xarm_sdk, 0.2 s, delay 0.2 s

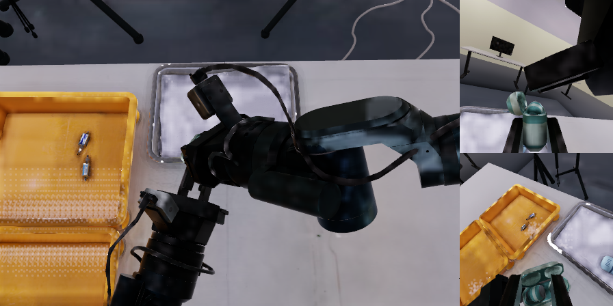R 376 36 304, 40 63 -66, 67 -70 -26, 30. L 352 38 254, 94 -30 16, -33 -88 34, 22. Camera 131 -6 860, 39 -1 -92, -1 -100 0
right.set_servo_cartesian([376.2, 35.9, 303.6, -158.6, -44.4, 28.4])
right.set_gripper_position(525)
left.set_servo_cartesian([352.4, 37.7, 254.0, 64.6, -67.9, 96.3])
left.set_gripper_position(382)

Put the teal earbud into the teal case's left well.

right.set_servo_cartesian([380.3, 35.8, 306.9, -159.3, -37.1, 15.0])
right.set_gripper_position(516)
left.set_servo_cartesian([352.9, 39.2, 253.3, 51.6, -74.2, 109.5])
left.set_gripper_position(0)
